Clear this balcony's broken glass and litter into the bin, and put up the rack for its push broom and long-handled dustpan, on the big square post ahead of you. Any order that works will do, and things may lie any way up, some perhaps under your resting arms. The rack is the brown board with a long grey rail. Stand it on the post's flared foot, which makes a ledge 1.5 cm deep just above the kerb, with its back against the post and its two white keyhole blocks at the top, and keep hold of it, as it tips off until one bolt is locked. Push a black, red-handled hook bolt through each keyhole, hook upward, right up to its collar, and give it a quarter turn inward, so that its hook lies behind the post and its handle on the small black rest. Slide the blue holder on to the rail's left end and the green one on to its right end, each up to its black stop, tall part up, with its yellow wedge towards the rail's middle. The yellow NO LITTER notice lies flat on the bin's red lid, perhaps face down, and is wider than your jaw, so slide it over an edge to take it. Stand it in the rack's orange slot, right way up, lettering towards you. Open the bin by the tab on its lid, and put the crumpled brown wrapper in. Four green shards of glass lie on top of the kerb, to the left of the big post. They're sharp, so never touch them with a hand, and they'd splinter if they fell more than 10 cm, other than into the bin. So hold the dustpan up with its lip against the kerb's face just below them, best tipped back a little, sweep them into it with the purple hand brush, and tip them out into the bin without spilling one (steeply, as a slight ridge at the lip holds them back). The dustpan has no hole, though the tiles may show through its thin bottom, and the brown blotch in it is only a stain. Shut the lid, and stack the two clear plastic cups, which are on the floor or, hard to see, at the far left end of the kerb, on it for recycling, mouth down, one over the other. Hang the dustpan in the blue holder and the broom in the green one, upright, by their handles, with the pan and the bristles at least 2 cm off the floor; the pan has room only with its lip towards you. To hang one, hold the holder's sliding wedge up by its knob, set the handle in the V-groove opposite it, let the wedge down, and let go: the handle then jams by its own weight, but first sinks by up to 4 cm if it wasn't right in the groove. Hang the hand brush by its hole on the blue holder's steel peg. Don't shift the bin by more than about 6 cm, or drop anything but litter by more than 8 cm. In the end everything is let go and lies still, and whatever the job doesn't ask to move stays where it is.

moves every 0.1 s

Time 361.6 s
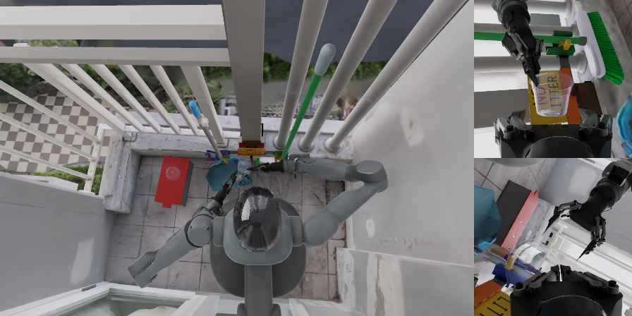C575 R491859330402518497485412454002e625785300 L478863326554520582488598483085e381806206

Re502503497
hold
hold
hold
hold
hold
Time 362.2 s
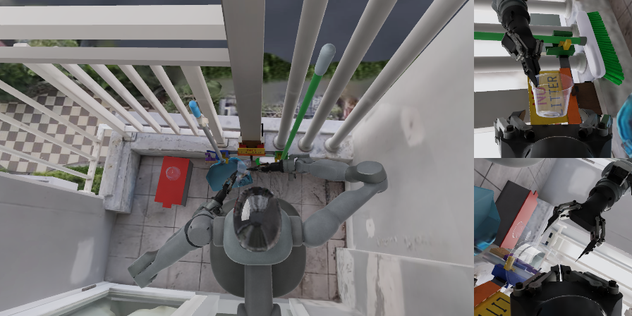C575 R491859330402518497485412454002e625785299 L478863326554520582488598483085e381807206

hold
L505502509498499501500
L509504516497498502500
L508498513
L507500510
L507502512499500500500
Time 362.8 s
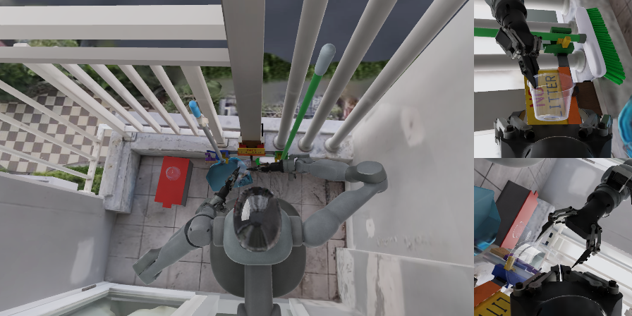C575 R491859330402518497485412454002e625785299 L481865332552524582487597480085e384813208

L505502509
L505501507
L505503506
L504503507
L503502504
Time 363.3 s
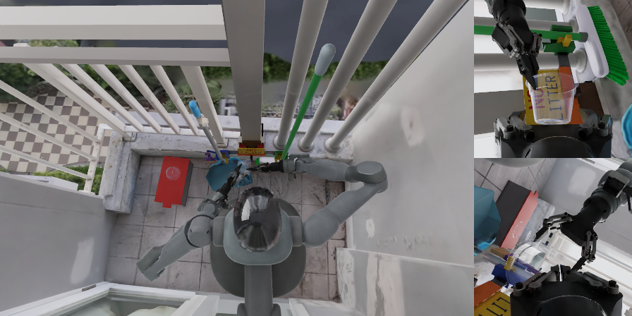C575 R491859330402518497485412454002e625785299 L484866336552524582487597480085e385818210

L503502503
L503503504
L504503506
L503502505
L502501502500499500495
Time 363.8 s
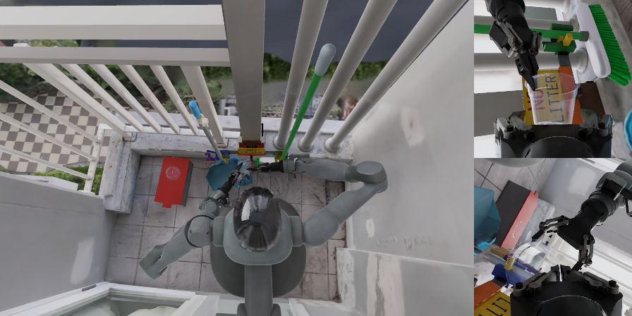C575 R491859330402518497485412454002e625785299 L485866338552524582486597480084e387821212

L501501500500499500495
L501501500500500500490
L500501501500500500490
L500501500500500500490
L500501500500500500490
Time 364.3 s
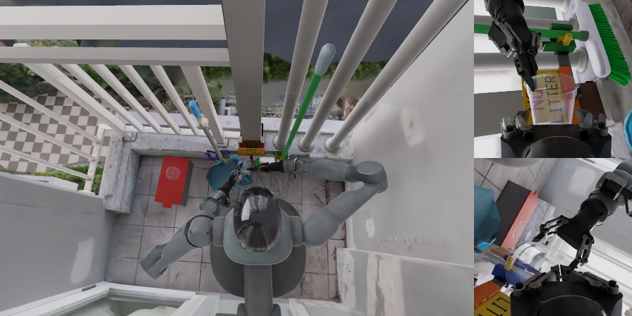C575 R491859330402518497485412454002e625785299 L485867338552524582486597480071e387822212

L500500500500500500490
L500500500500500500490
L500500500500500500495
L500500500500500500495
L500500500500500500495
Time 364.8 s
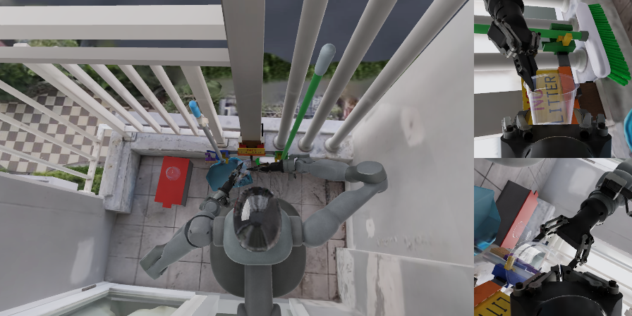C575 R491859330402518497485412454002e625785299 L485867338552524582486597480069e387822212

L500500500500500500505
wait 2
R500500499500500500524
R500500499500500500524
R500500500500500500519
R501500501500501500506
hold
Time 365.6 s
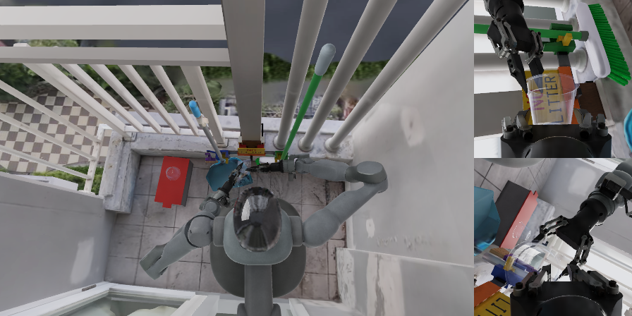C575 R490859330402518497485412454026e625785299 L485867338552524582486597480069e387822212

hold
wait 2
R506499501
R511498501
R512498501
R509498501
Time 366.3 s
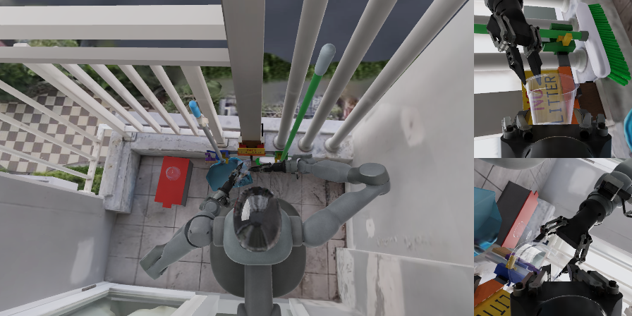C575 R494859330402518498484412455026e627785297 L485867338552524582486597480069e387822212

R508498501
R507497502
R507498502
R508498501
R506499501
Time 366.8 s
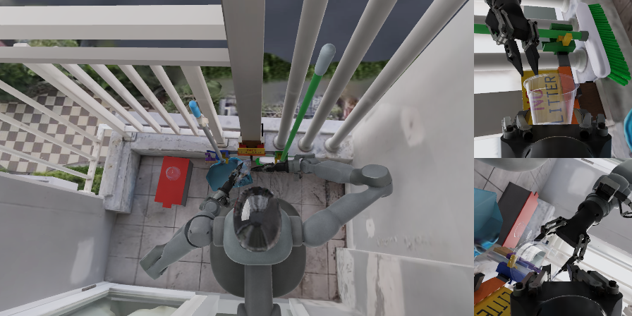C575 R497858330402518498485412455026e628784295 L485867338552524582486597480069e387821211

R503499502
R501499501
R501499501
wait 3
L485500496501500506500
L471501493501499511500
L468500492501499512500
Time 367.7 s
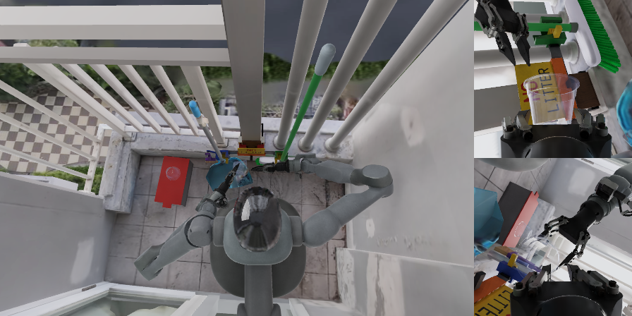C575 R498858330402518498485412455026e629783294 L478867337549528583477595481069e383814211

L469500492501500511500
L467502491501499512500
L466503492501499512500
L467504492500499512500
L465505494500498512500
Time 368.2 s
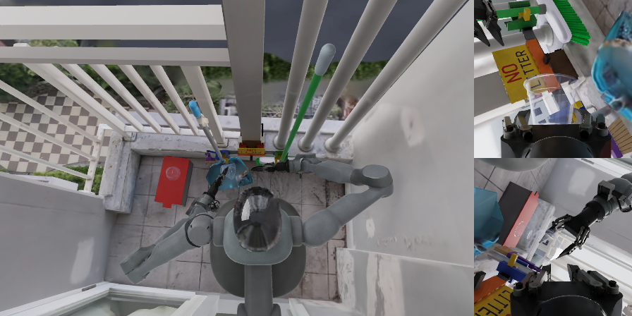C575 R498858330402518498485412455026e629783294 L460869333540537584457588481069e375798211

L466506494500498512500
L465507496499498512500
L465508497498497511500
L465508498499497511500
L465509499499497511500
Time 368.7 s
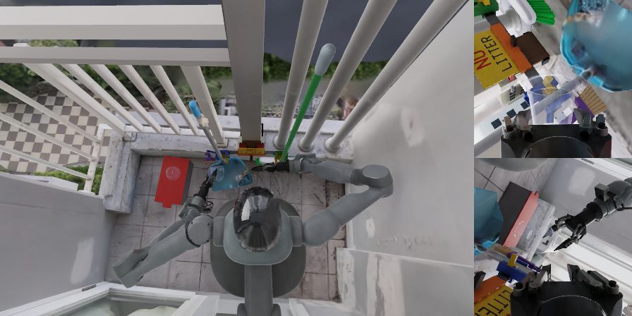C575 R498858330402518498485412455026e629783294 L442873332528545585441578478069e374788209

L463512501498497511500
L463511501498497511500
L463511502498497512500
L464511503499497512500
L464510504499497512500e502500497
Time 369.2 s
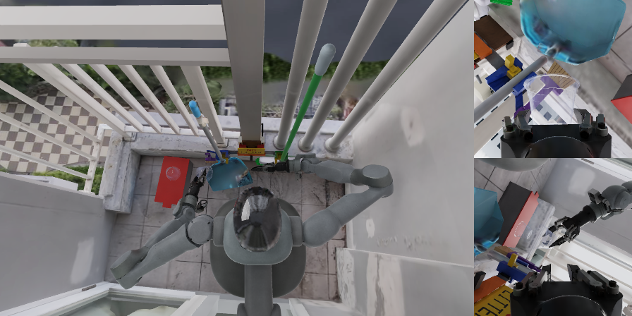C575 R498858330402518498485412455026e629783294 L424879333513552584427563473069e373785209

L463511503499498512500e502501498
L463509505500498512500
L463510505499497513500
L464508506499498513500
L464507507500498512500
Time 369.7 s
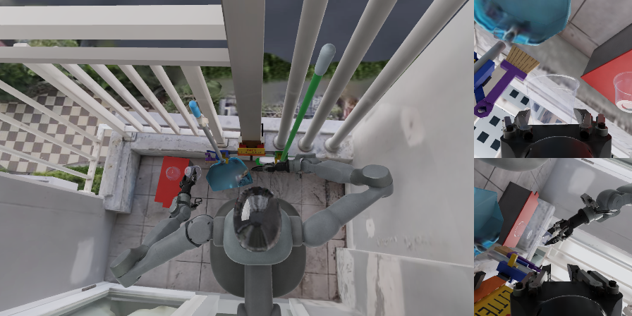C575 R498858330402518498485412455026e629783294 L406883336499554584416545470069e373785210

L463508506500498512500e501507501
L464509505500498513500e501508500
L463509505500498513500
L465509505499499512500
L465511506499498512500
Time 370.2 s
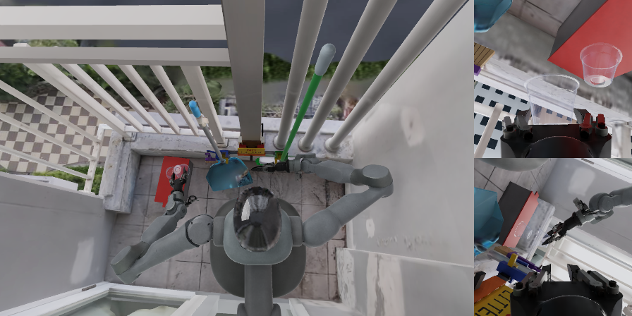C575 R498858330402518498485412455026e629783294 L388887339484552584409525467069e372788213

L465513505499498512500e498511507
L468514504498499511500e500512505
L478510501498498507500
L483509501498498505500
L486510503498499505500
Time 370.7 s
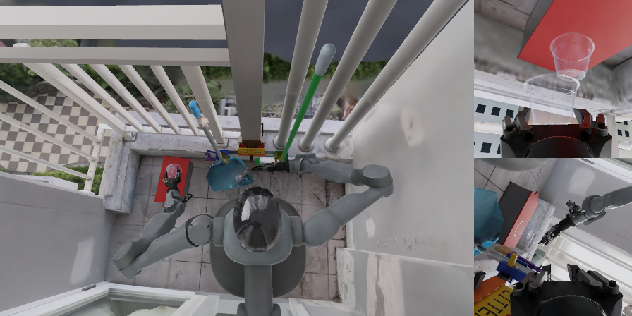C575 R498858330402518498485412455026e629783294 L376892341475551582407511465069e371792217

L485510502499499505500
L488508501499499504500
L489507500499499504500
L492505502499500503500
L493505500499500502500e502506499
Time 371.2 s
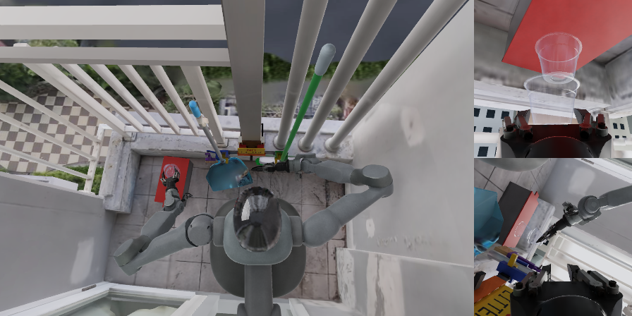C575 R498858330402518498485412455026e629783294 L371896342471551581407504464069e370794220

L493504501499500502500e502506498
L492505500499499502500
L493504500499499502500
L496503499
L498502500
